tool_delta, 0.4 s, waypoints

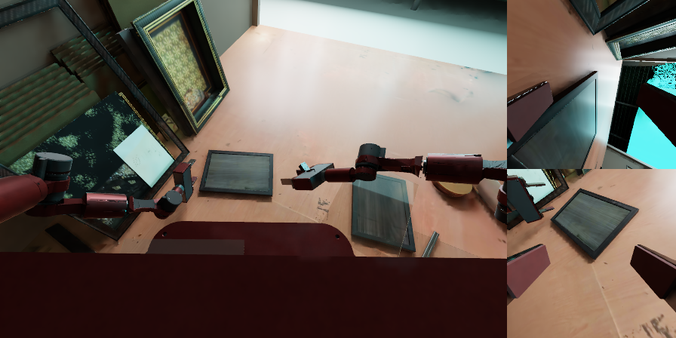R 167 712 446, -60 69 40, 73 29 62, 92. L -276 826 553, 15 41 90, 6 -91 40, 92. Base. Camera 908, 1 83 56, 100 -1 0

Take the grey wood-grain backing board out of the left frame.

R530494504497501493499 L500500500500500500501 B500500501
